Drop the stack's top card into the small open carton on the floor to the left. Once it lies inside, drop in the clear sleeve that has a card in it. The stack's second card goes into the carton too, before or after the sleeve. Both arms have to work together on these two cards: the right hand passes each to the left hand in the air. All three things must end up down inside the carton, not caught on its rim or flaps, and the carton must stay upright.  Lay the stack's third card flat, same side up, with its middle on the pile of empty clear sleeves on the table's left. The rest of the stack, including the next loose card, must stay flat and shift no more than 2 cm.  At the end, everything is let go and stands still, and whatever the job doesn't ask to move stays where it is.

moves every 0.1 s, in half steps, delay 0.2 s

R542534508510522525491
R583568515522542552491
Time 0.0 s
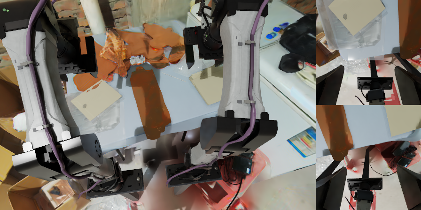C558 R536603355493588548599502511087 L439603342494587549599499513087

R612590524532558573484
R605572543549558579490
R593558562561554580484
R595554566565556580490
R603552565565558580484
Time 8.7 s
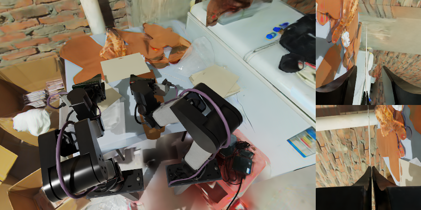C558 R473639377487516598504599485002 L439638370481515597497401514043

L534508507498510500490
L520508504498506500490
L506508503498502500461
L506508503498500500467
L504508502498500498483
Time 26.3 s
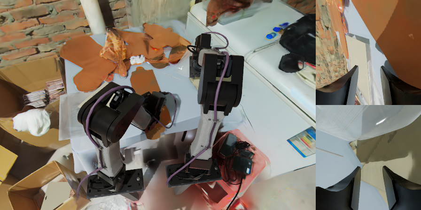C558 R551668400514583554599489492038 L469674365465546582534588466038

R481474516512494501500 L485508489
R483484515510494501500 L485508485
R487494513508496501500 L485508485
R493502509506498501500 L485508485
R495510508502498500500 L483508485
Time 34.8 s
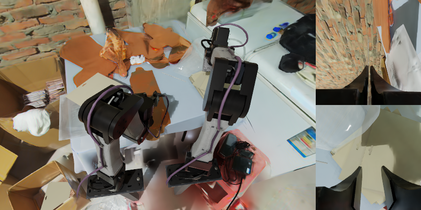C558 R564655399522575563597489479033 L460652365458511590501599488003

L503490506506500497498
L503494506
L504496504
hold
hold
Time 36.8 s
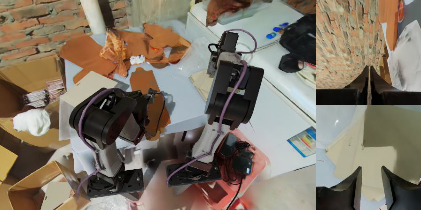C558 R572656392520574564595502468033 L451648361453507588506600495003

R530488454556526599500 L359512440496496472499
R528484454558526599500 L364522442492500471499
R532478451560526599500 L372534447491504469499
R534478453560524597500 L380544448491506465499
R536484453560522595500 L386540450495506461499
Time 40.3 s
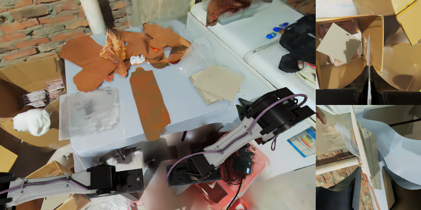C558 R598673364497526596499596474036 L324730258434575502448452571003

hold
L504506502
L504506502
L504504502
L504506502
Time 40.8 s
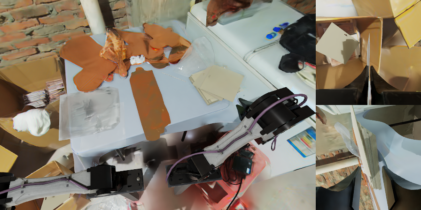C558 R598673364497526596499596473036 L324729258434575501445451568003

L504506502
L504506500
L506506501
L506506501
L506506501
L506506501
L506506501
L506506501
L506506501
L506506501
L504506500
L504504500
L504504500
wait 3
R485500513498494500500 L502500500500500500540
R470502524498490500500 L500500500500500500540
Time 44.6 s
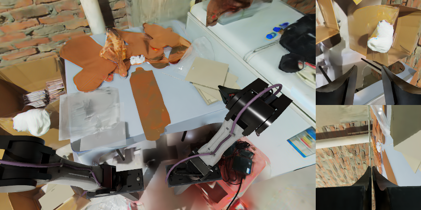C558 R566650372473511596502599489002 L345662284436568536464432564042

R370456537496486502500 L590396642538526521500
R371460531494486501500 L594398641538526519500
R368466519494488501500 L601406637541528518500
R367470511494486501500 L605410631541530516500
R364476498494486499500 L612420626543532512500
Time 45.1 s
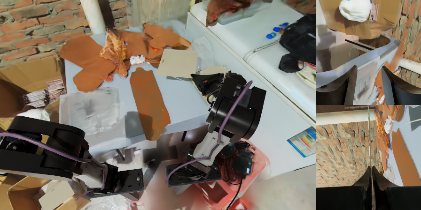C558 R535641380455511589505599491002 L366652312442557558477420556042

R364478490494486499500 L616424624543534508500
R361480480496488498500 L624430619546538504500
R362480474496488498500 L629432613546540502500
R362482474496488498500 L637438608548542500500
R364482476498488498500 L642440604548544498500
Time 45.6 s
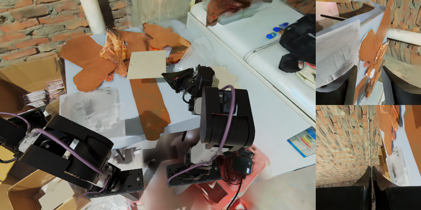C558 R499638376437514577508599488002 L393646339462544581486410542042

R416482491 L644440603551546496500
R467476507504506500500 L642436601551548496500
R506470525506512501500 L640442598551548494500
R510470525506510501500 L642448597551548490500
R506468519506508501500 L595446562543532496500
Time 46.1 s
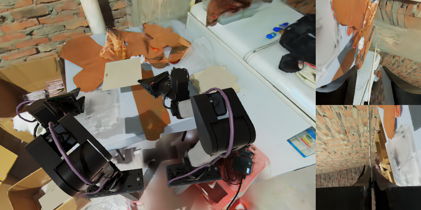C558 R480640370431518570511598486002 L420646359489530595488405529042

R504466518508506501500 L546438528536516501500
R505466516508504503500 L506432503530502507500
R503468510508502503500 L498444496524500506500
R502480504506502503500 L501456494518500506500
R502490502 L501462494516502505500
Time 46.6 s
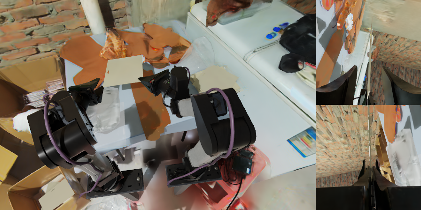C558 R481638372433518572511598486002 L436644370507517598486403518042

L501468494514502505500
L501472494512502505500
L502480496508502505500
L502486498
L502496498
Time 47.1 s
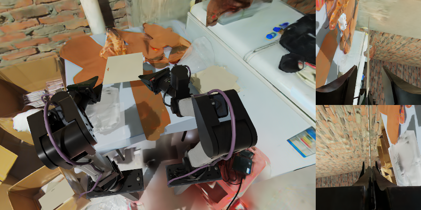C558 R481636373433516573510599487002 L436640369507511599488401512042

L500502500
L498504500
L498504500
L498504500
L500504500
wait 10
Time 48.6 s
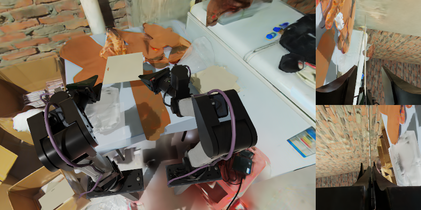C558 R481636373433516573510599488002 L436639369508509599489401510042

hold
hold
hold
hold
hold
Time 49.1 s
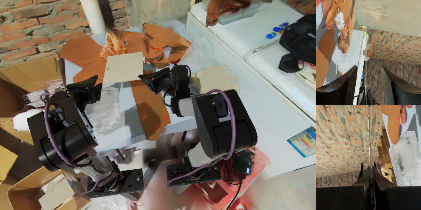C558 R481636373433516573510599488002 L436639369508510599488401510042

L514502503500502500500
L528502506500508500500
L538504507500510500500
L545504508500512500500
L547504508500514500500
L547504508500514500500
L534502505500510500490
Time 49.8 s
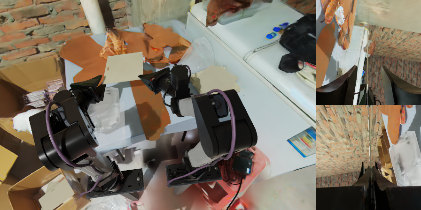C558 R481636373433516573510599488002 L441640370514510599489401512042

L524502504500506500490
L514502503500504500461
L512502503500502500467
L510502501500502500483
L508502501
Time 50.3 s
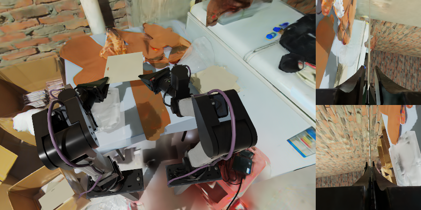C558 R481636373433516573510599488002 L445640371517510598489401512009

L508502501
L508502501
L508502501
L508500501
R498502498500498500530 L506500501
R498502498500498500530 L506500501
R498500498500500500522
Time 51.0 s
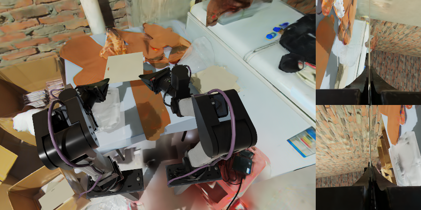C558 R482636373434516573510599488008 L446640371517511598490401512002

L496496500
L494496501
L494496501
L496496502
R530498497500500498505 L446498469497484494499
R562498497500500498505 L395498439491470485499
R592506504499498484507 L353500411486456479499
R600514501499492468500 L348500403482454474499
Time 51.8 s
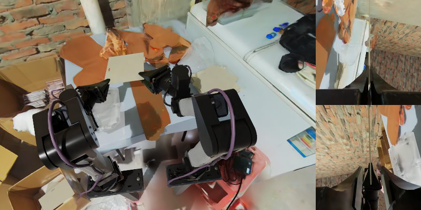C558 R484636374435516574510599488033 L443640369515511598488402513002

R601530513494484433500 L360510404479460468499
R604538529492480407500 L366520404475462464499
R611552536488478385500 L364518406477462462499
R618582526481478376500 L362510406479462466499
R629618521469486369500 L370516401479462468499
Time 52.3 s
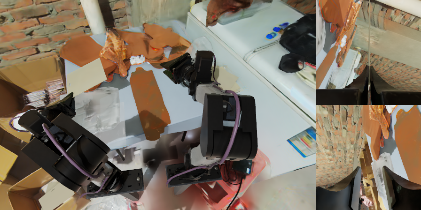C558 R508632385446529579538592493038 L409640349482520596468406513002

R641628518465490367500 L377526395479460466499
R651612521468492363500 L387548388477458462499
R658592528474492361500 L394562380475456460499
R637584518474492381500 L401570371473452460499
R614580508472494403500 L403574363473448460499
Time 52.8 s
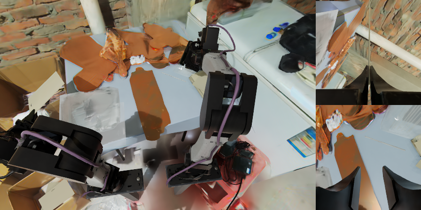C558 R531643398479563575591540492038 L381640328457534584449414509002

R571580494471492435500 L412582354473444460499
R543576488472492457500 L418588350471444459499
R521574486472494476500 L423592345471442459499
R511574487473494486500 L423592343471442459499
R503554488479496490500 L431600350473444460499
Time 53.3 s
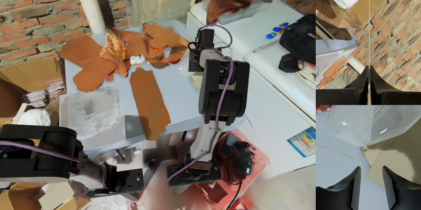C558 R547657401509574566600495492038 L361652301441554559431428497002

R501532488485496493500 L438608358475446460499
R499512490491496493500 L450624377479450462499
R499508490491496493500 L459634392481452466499
R499516488488494495500 L471650413484458473499
R497526488486494495500 L470654425484464481499
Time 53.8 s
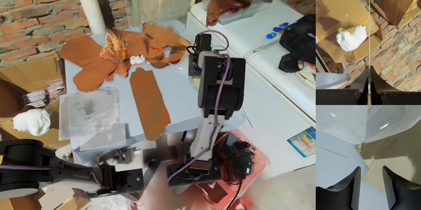C558 R549664401511578561599492493038 L347670275439573530421442482002

R497536486484496497500 L473662441485470489499
R498542482482496496500 L474668454486476495499
R498536482484498497500 L477670464486478499499
R497528484486498497500 L476672472488480501499
R497524484488498497500 L474670476488482503499
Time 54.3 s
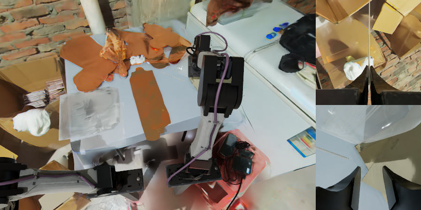C558 R549668401511580559599490494038 L347708267448584515416454470002

R497526484486498499500 L472668478488484503499
R497524484488498499500 L475610484490488505499
R497522484488498499500 L481554490492492505499
R497518484488498499500 L485510491492494505499
R497516484490498499500 L483500490492496505499
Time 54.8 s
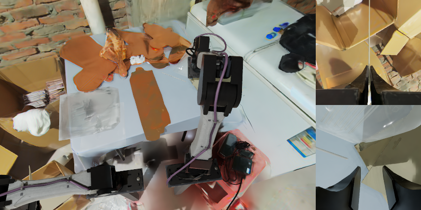C558 R548669401511581558599490494038 L346736265449586509418455465002

R497516484490498499500 L491504493494498501499
R497516484490498499500 L495506494
R497516486490498499500 L498508496
R497514488490498497500 L502510498
R499508492494498497500 L506510501
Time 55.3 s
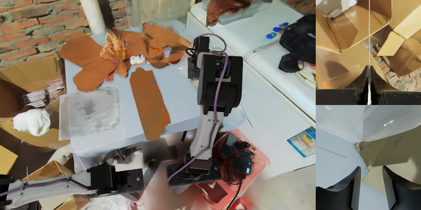C558 R548670400511581557599490494038 L343736264446584506420451465002

L508510503
R502496500 L508510503
R502496502 L508510503
R502496502 L508508503
R502496502 L504504500
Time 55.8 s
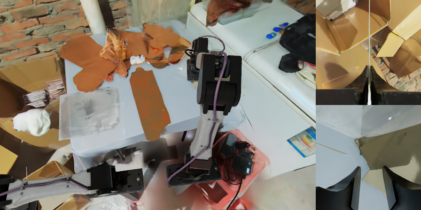C558 R548672398511583554599489496038 L343736263446584505420451465002

R502496502
R502496502
R500496502
R500496502
R500496502
R502496502
R500496502
R500496502
hold
R500498502500500500476
R500498502500500500476
R500498500500500500485
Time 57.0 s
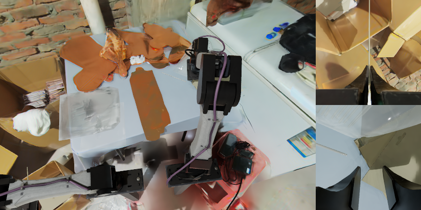C558 R548671399512583554599489496034 L343737263446584505420451465002

hold
R500502496
R500502496
hold
R500502496
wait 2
R500502498500500500540
R500502498500500500540
R500502498500500500524
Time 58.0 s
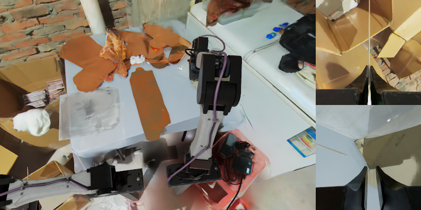C558 R548671399512583554599489496022 L344737263447585505420452465002

hold
hold
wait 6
R527502494500506500495 L500500500500500500540
R551502490500512500495 L500500500500500500540
R571500488500518500500 L500500500500500500531
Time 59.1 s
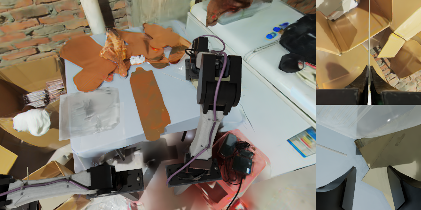C558 R548671399512583554599489496053 L344737263447585505420452465006

R584498485502522500500
R584498483502522500500 L502468498481500486500
R580500481500520500500 L503438494462500473500
R557500487500514500500 L501404490445500461500
R531498493500508500500 L487368485435500460500
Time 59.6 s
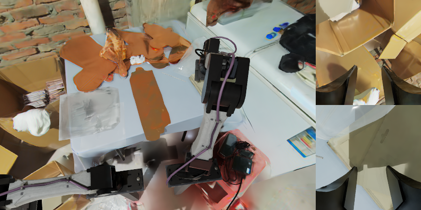C558 R562671396518583552598489483050 L347738264454589501416457467042

R514486499504504498500 L488362473429498458500
R512474503506502499500 L507374464428494452500
R512442505514502495500 L533420465445494457500
R513410509523502494500 L549456468465494467500
R520394500532508503500 L549476472480494478500
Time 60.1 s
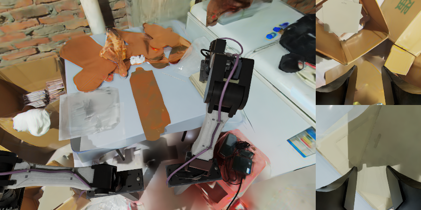C558 R565671395519583552598490481050 L338718264468590471409462483042

R529398490535514513500 L530474478487494489500
R550440460540526544500 L513470483490496495500
R559472443548536572500 L507470487492496499500
R562490431554542595495 L501470490494498501500
R555484441561542604495 L497474494
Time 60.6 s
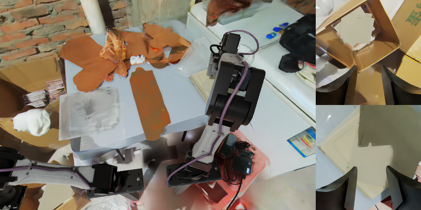C558 R575657387520575563594504466050 L345717262481590462405473486042

R546468454571538604493 L498486496
R542458457575536603495
R544452456577536603493 L508508501
R548452454577536603495 L504508500
R542472459570528594494 L502504502
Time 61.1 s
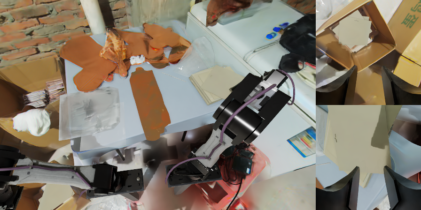C558 R590661370508562578558560446041 L344713261479589459405471486042

R531492463561520586500 L498504502
R512512483549508562500 L500504502
R500524496540500544500 L500504500
R489544507530492525500
R485558511521490512500
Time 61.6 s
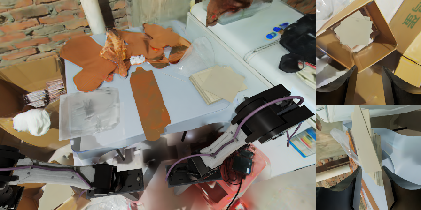C558 R601665360507537592505592462035 L344713261479589459405472486042

R487536509516490503500
R490510505514490499500
R492488505514490499500
R490486503512490501500
R488492503510492505500
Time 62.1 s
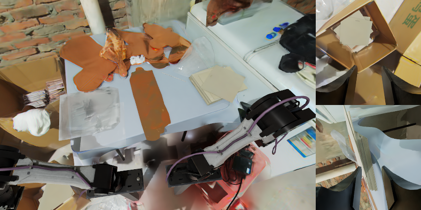C558 R600675361505532595498595468035 L344713261479589459405472486042

R486494501508492505500
R488498501506492504500
R490500499504494504500
R494500499
hold
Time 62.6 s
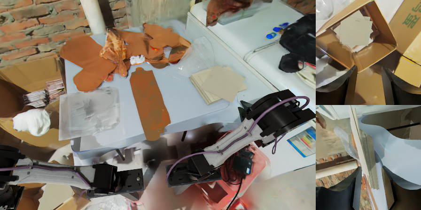C558 R599673361501528596499596472035 L344713261479589459405472486042

hold
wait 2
R489502511500496500500
R476502522500492500500
R465502531500488500500
R455502536500484500500
